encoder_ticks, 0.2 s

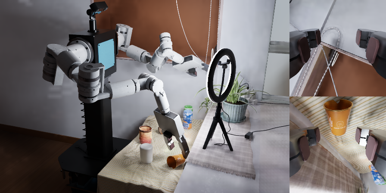R joints -17 56 11 -88 -101 -69 -7, 618 -237 87, 19 33 -92, -85 53 2, 101. L joints 13 108 123 60 47 -128 -84, 623 392 372, 36 82 -44, -91 21 -36, 102. Camera 935 -1682 943, -32 88 -34, 94 34 0
1857,2687,2172,1045,894,1267,1964,101,2192,3278,3451,2731,2578,589,1091,102

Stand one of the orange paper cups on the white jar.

1856,2686,2172,1045,895,1266,1962,101,2192,3278,3451,2731,2578,589,1091,101
